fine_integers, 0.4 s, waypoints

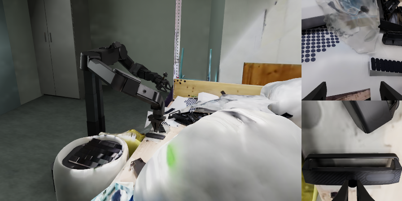R 499 -295 44, -1 -17 -99, 100 -1 -1, 9. L 416 248 134, 81 -30 -50, -34 -94 0, 59. Camera 984 -1733 795, -32 88 -34, 94 34 0
49942,-29509,4440,21511,21234,-1873,897,41607,24755,13387,25427,-4438,14614,5912

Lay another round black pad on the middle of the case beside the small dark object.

49890,-29954,3640,21574,21135,-1850,397,41508,24811,13315,25450,-4469,14583,6002
